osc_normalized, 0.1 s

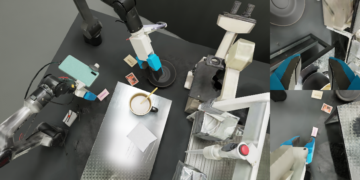R 83 -47 72, 9 24 -97, 93 -36 0, 51. L 370 71 203, 49 -38 -78, 78 -21 59, 52. Camera 372 -244 1014, -7 27 -96, 96 26 0

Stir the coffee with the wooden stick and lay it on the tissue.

[-0.071, -0.042, 0.030, 0.032, -0.003, 0.066, 0.29, -0.009, -0.023, 0.038, -0.170, 0.125, 0.198, 0.39]
